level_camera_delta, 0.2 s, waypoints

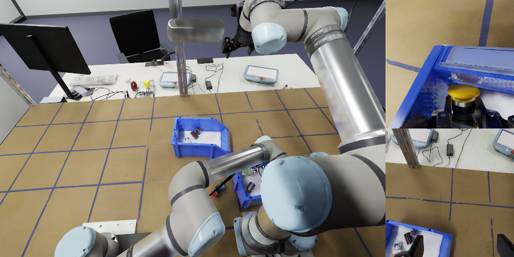R 171 369 714, -3 87 50, 99 -5 15, 87. L 422 860 460, -5 91 42, 18 42 -89, 29. Camera 915, -3 75 66, 100 3 0

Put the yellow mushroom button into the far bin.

R500500500500500500501 L496477493499500499471
